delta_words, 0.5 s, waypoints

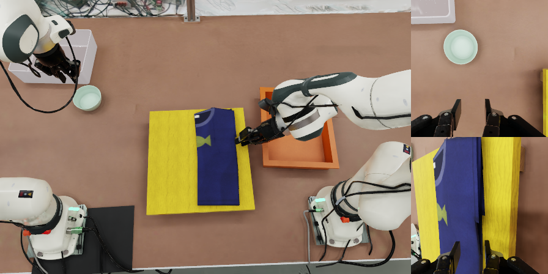R 143 982 395, -70 71 -6, 71 70 5, 37. L -449 786 542, -1 100 0, 100 1 -5, 36. Camera 1099, 1 92 39, 100 -1 0

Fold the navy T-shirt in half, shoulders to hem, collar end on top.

R right 9 up 53 away 3 tipaway 1 ccw 1 tipright 11 close 1 L tipaway 0 open 1
